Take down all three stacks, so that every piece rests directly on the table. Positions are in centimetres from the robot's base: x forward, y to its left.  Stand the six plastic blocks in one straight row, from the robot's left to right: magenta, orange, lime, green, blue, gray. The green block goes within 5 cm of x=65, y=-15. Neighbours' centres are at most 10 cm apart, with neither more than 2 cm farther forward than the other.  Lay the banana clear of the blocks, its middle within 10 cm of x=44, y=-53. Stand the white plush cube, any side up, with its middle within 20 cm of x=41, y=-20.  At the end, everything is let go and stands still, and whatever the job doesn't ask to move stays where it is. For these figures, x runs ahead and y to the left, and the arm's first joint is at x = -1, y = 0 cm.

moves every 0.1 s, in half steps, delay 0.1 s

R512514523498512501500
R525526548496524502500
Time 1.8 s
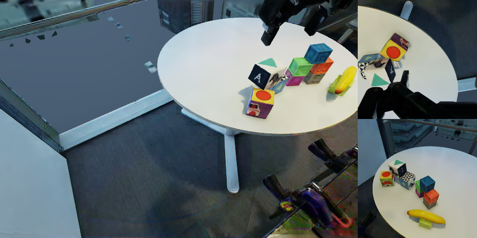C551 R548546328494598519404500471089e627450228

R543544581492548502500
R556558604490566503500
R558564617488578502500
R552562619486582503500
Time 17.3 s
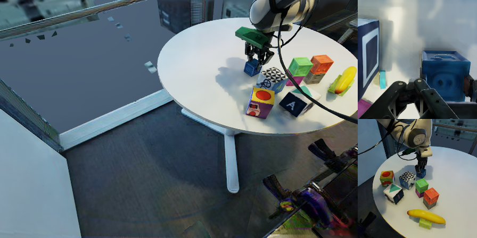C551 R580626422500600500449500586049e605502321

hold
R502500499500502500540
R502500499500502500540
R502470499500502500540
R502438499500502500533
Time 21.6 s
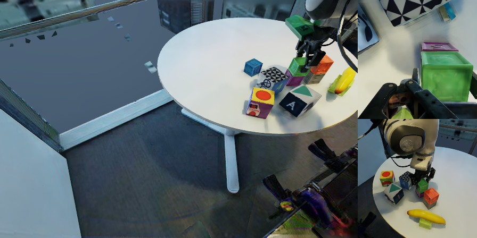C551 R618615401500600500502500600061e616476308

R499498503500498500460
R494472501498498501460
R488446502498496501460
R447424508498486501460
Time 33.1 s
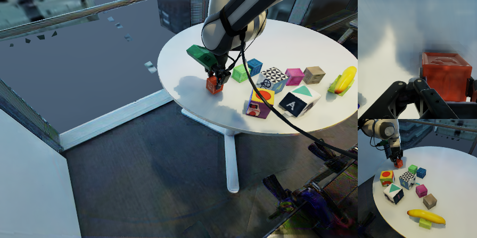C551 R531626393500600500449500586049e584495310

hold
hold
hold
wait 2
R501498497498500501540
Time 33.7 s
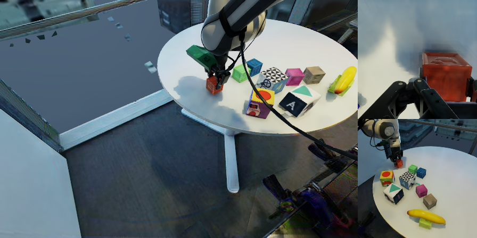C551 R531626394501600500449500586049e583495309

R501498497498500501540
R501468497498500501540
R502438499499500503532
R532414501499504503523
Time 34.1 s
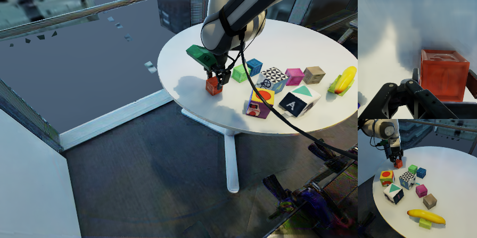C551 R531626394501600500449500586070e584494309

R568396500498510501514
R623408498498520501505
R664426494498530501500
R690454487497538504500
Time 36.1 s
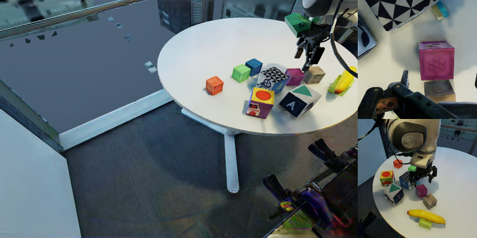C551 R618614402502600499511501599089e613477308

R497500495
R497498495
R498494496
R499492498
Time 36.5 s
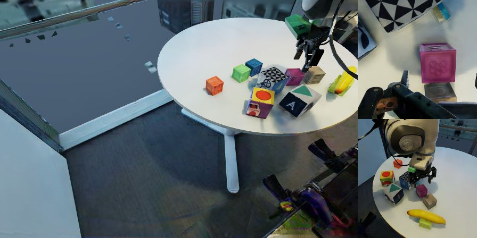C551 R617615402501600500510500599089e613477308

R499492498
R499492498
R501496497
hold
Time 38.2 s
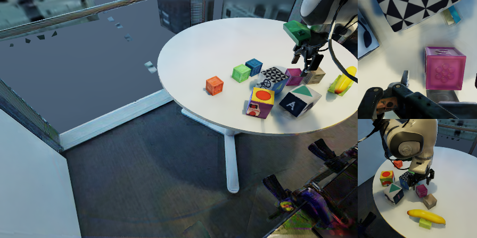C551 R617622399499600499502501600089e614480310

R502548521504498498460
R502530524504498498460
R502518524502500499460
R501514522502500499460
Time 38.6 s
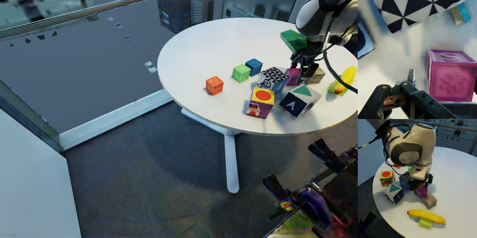C551 R617627399500600499502501600071e614483313

R501512520502500499460
R500514516502500499460
R500488513502500499460
R500462513502500499460
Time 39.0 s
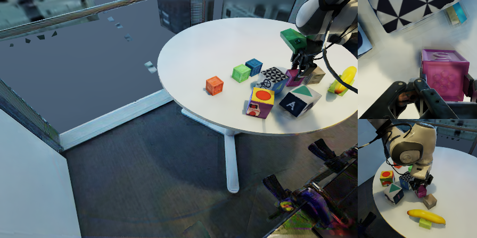C551 R617626400500600499502501600049e614482312

R491416509502496499460
R483372502499492498490
R452344487497486499490
R426332476498482496490
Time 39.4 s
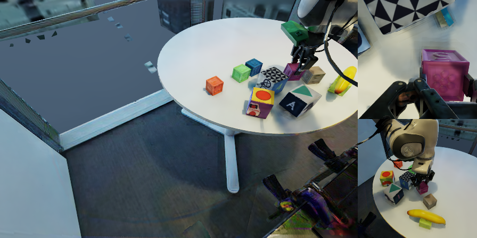C551 R614615404498600501499499600049e613478308

R389360462498478496490
R364396450497476495490
R346440442497476495490
R341468440499478494490
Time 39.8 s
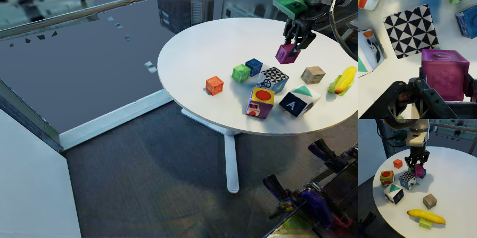C551 R597597402497600501487499599049e610470301

R341484444499478494490
R346488449498478492490
R348486454498478492490
R346484462501480493490
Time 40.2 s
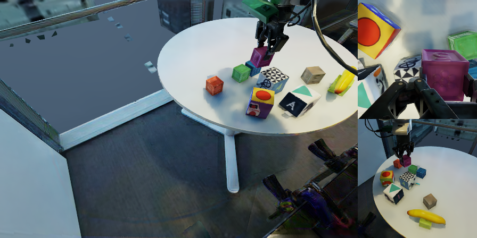C551 R570595394497600500472499596049e602469297

R343490469501480493490
R341500474501480493490
R341520478501482493490
R341534483501484493490
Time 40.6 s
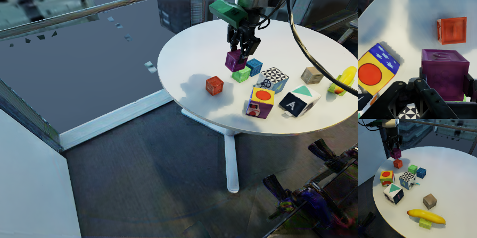C551 R544593387497600499459499591049e595470295

R352562486501486493490
R360584489502486492490
R400614499502492492490
R434634508502498492490
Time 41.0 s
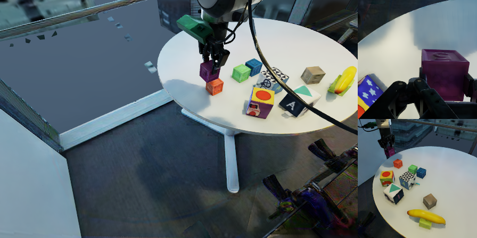C551 R519603381497600498448500586049e585480299

R469634519503502494490
R488624524504504495490
R494594523506506494490
R496566522507504496490
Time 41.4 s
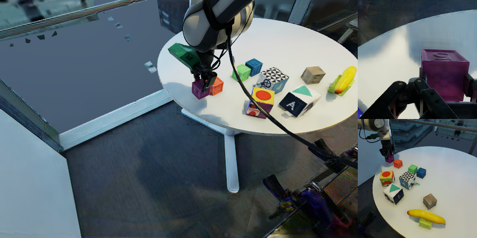C551 R515620381498600497448502585049e579490303

R495534521507504496490
R496514518507504496490
R499506519507504496490
R501508515506504494490
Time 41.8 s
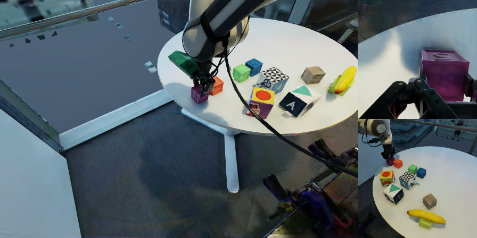C551 R514625382498600497448501585049e577495305

R502508512506504494490
R502506512506504494490
R503506510504504495490
R501506506
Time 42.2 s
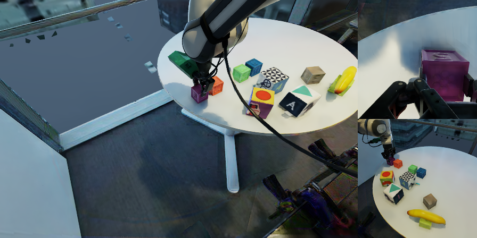C551 R514626383499600498448501586049e577495305

R502506504
R502506504
R504506503
R504506503
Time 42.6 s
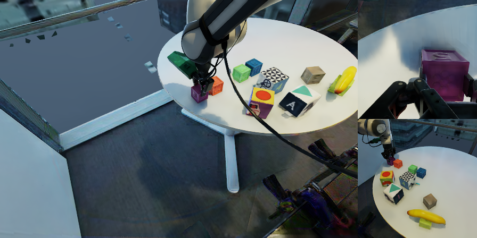C551 R514626383500600500449501586049e576496305

R501506502
R501504502
R501504502
R501504502
R501504502
R501504502
R503504501500500500540
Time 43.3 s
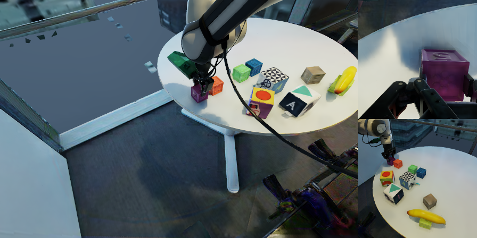C551 R514626383500600500450500586049e576496305

R503504501500500500540
R503476501500498500540
R500444500500498500532
R525414500499500503523
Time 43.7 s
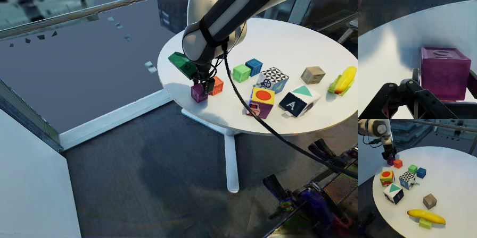C551 R515626384501600500450500587070e577496305

R554394499498502501514
R612398497496506500505
R656410491493510499500
R686432487491512500500
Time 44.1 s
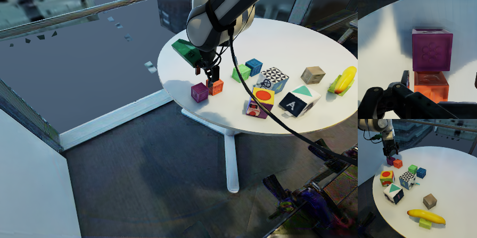C551 R522617390501600503453497588088e580491304

R697448483490512503500
R694462480492512506500
R686470478495514507500
R679476479495514507500
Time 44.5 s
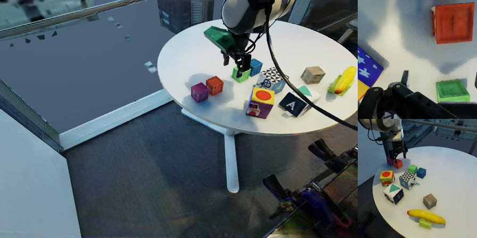C551 R551612395503600502462500593088e591482304

R675478479497514506500
R670480482498516508500
R669482485498516508500
R667484486498516508500
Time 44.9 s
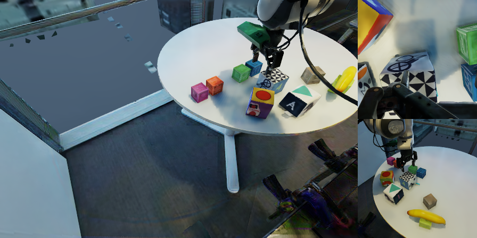C551 R580613399504600501473500596088e601478305

R667486490498514508500
R664486492498514510500
R661488496498514510500
R656490498498512510500
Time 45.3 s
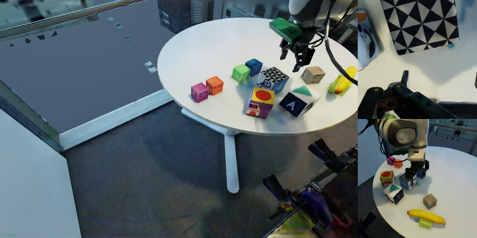C551 R609614401504600500484501599088e610477307

R650494501500510509500
R622500503500506509500
R594504506500504509500
R546504505500500509500
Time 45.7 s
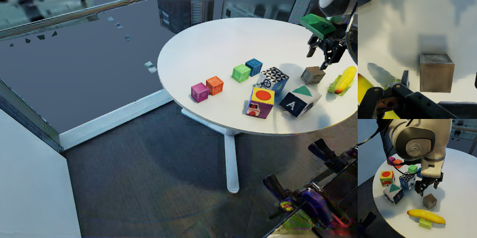C551 R635614403504600500492500600088e619477309

R510500502499496507500
R486496499499494507500
R478492498499494507500
R479490495499494507500
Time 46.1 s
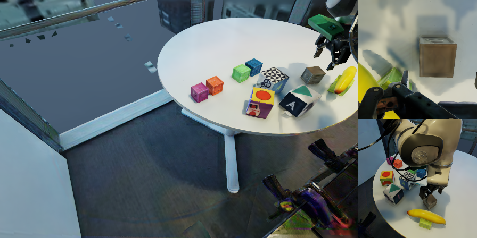C551 R641616404504600500493500600088e621479310

R483490493499494507500
R485490492499496507500
R488490490498498505500
R493490490
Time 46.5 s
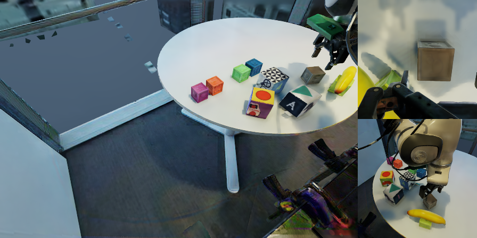C551 R639616404501600501491500600088e621479310

R497490490
R498490492
R501494493
R501498493
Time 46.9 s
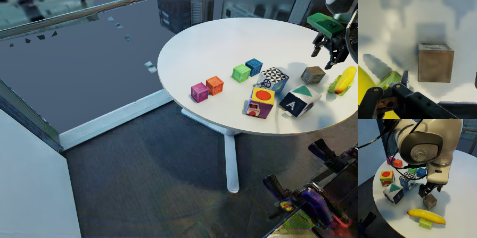C551 R638614404501600500491500600088e621479310

R501500493
R502502495
hold
hold
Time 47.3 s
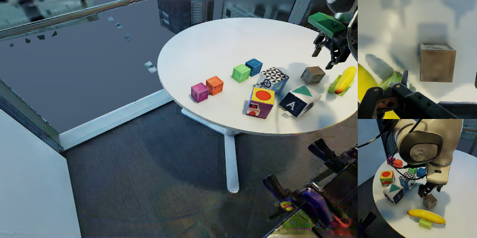C551 R638614403500600499491501600088e621478310

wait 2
R498520505
R498542508
R498564510
R502582512
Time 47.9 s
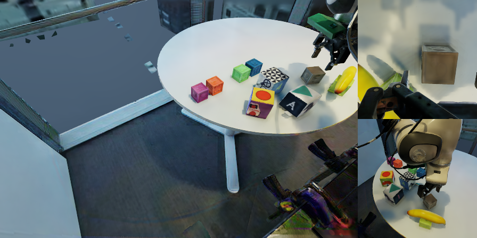C551 R638615402500600499491501600088e621479310

R503582514
R505574518
R504552520502500499460
R504534525504500500460
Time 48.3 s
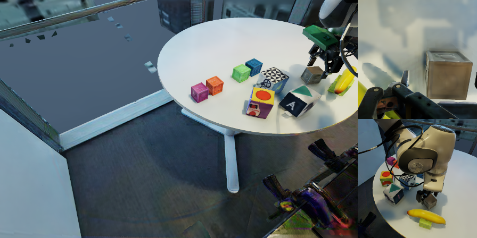C551 R637625401500600498491502600087e622483313

R505520527504500500460
R504516525504500500460
R503514523502500499460
R503516519502500499460
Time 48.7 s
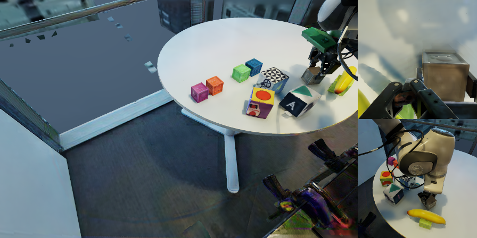C551 R638626402500600499491501600052e622484314

R498494522502500499460
R493472524502500499460
R463456545502490499460
R432446555500482500490
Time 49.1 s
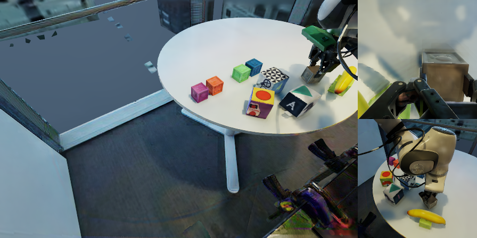C551 R637624404500600500491500600049e621484314

R395450570497466499490
R373458581496456497490
R366474590497448495490
R368492596497446495490
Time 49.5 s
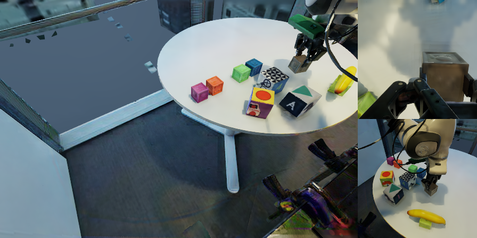C551 R621616414497600501475498597049e618485315

R383516594498454492490
R395530592498460492490
R425552576498474492490
R449566561499484494490
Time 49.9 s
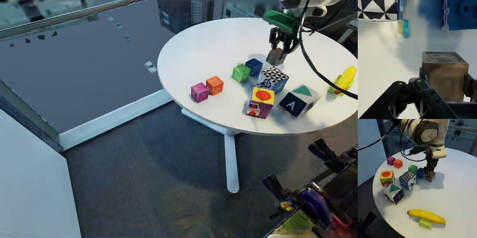C551 R601616425497600501454498589049e612494319

R477568542499492494490
R496564527499496494490
R504542516499498494490
R505520513499498494490
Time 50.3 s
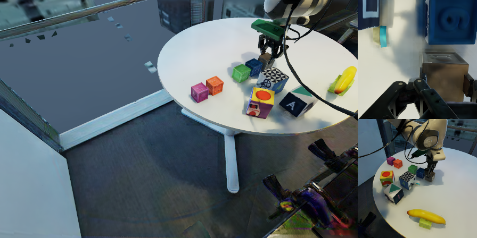C551 R596625430497600500450498587049e610505323

R506506511499498494490
R508510507499498494490
R509510504499498494490
R508508502499498494490
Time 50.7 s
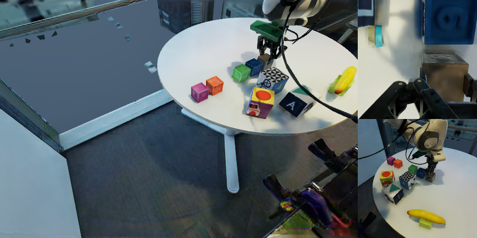C551 R595625431497600500450498586049e610507324

R507508501499500494490
R507508501
R507508501
R507506501
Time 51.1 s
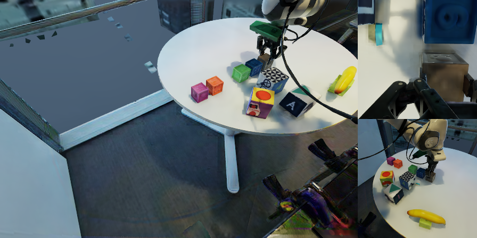C551 R595626432499600500448499586049e609508324

R507506501
R507506501
R506506499
R506506499
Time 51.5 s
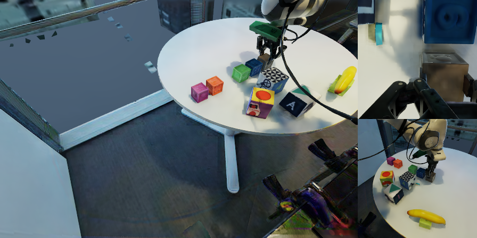C551 R595626432499600500449500586049e609508324

R506506499
R506506499
R506506499
R506506499
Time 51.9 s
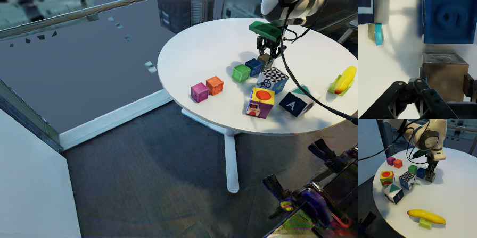C551 R596626432500600500449500586049e609509324

R506506499500500500540
R506506499500500500540
R506478499500500500540
R500446500500500500532
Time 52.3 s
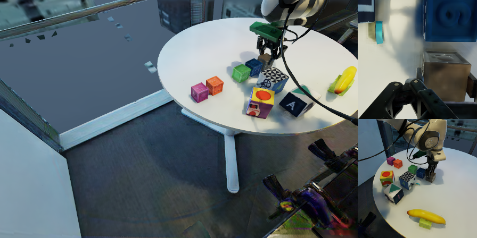C551 R597627432501600500449501586061e609508324

R509406484504498503523
R523378463505496504514
R560376421509490504505
R588386385514486504500
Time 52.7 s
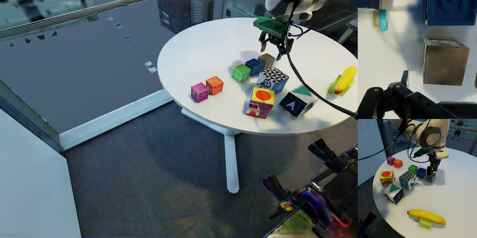C551 R601620433502600502450499587088e610503322

R610410353516480505500
R617428329519478506500
R617442315519476506500
R610450312521474505500
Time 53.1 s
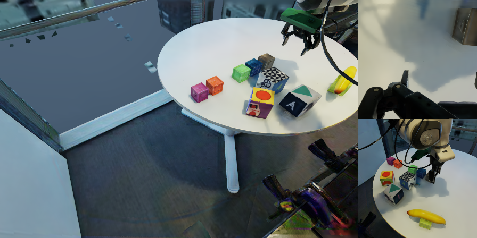C551 R621610422503599512445491583088e618484314

R603450316522474507500
R598450323523476506500
R597448333523476506500
R594448341522478504500
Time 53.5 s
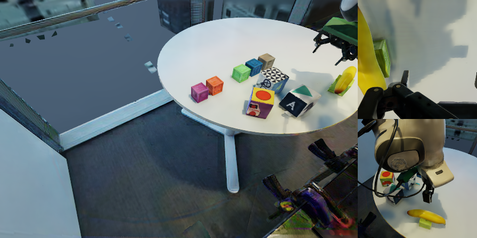C551 R642609401500597522438482576088e629470302

R579448365519482501500
R564450386515484499500
R531456422510486497500
R501462452507490496500
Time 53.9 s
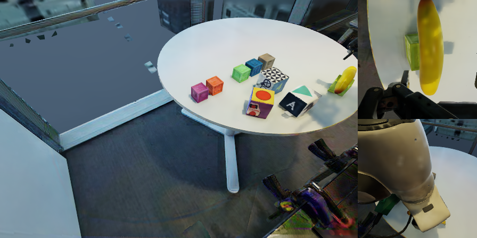C551 R658606384496595530434475571088e640464291

R485466472505492497500
R476468481505492497500
R482470483505494497500
R488470482504494495500
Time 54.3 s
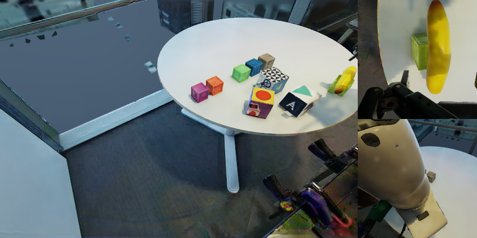C551 R658605382495595531433474569088e641462288

R493472483503496496500
R496476488
R499484494
R499492498
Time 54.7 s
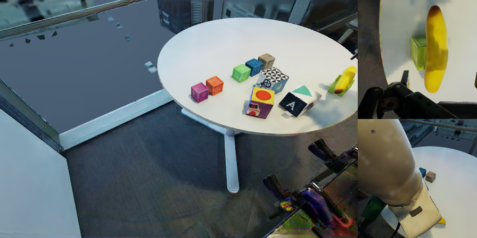C551 R657602380496595532431474567088e639460285

hold
R501506502
R500506504
R500506504
R500506504
R500506504
R500506504
R500506504
R500504504
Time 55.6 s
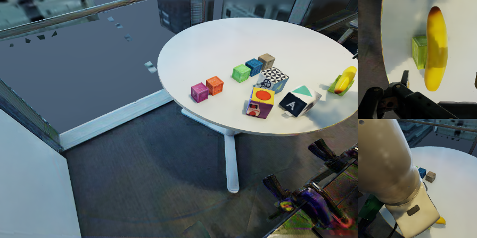C551 R657601379496595532431474567088e639459284

R501502506
R501500506
R500500504
hold
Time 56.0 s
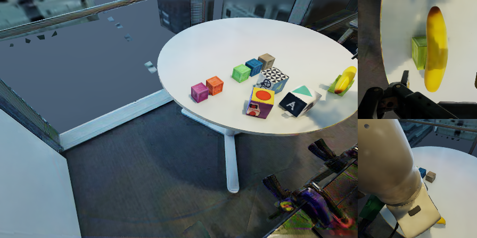C551 R657602379496595532431474567088e639459284

hold
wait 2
R497524506
R494546514
R493570524
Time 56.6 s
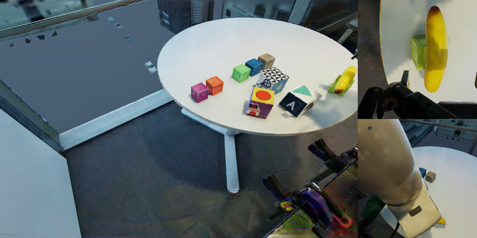C551 R657603380495595532431474567088e640460286

R496586534
R498582535
R502572533
R504548525504500495460
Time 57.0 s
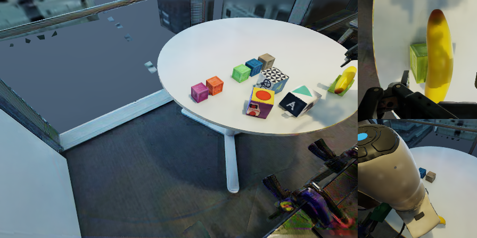C551 R655613382494595531432474568088e643466293

R508526519503500494460
R507510512503498494460
R505502509503498494460
R504498507503498494460
